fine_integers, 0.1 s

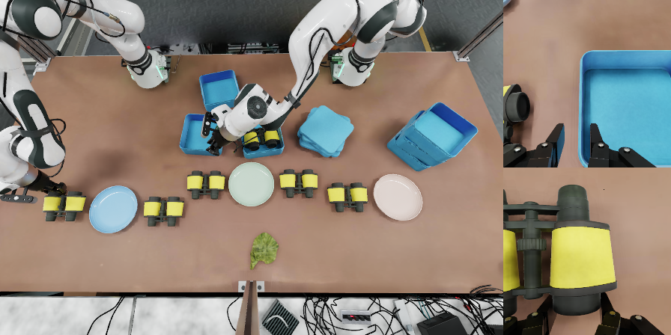R 615 -824 47, 11 -19 -98, -1 -98 19, 48. L 432 -169 109, -5 -57 -82, -100 8 0, 30. Camera 823 19 936, -33 -1 -94, 0 100 -1
61546,-82367,4688,29433,38,1609,4781,43238,-16874,10890,17839,-19395,5578,3005

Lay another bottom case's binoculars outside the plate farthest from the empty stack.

62317,-82568,3156,29606,111,1891,760,43238,-16874,10891,17843,-19394,5569,3013
